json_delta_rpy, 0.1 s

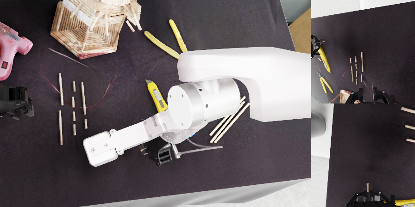R 324 -53 37, 0 2 -100, 97 25 0, 3. L 386 176 89, 0 -57 -82, 0 82 -57, 18. Camera 159 184 709, 34 -35 -87, -13 -94 32

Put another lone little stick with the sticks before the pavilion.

{"right": {"position": {"x": 1.1, "y": 12.5, "z": 1.7}, "rotation": {"roll": 0.4, "pitch": -0.3, "yaw": 7.2}, "grip": 0.00}, "left": {"grip": 0.26}}
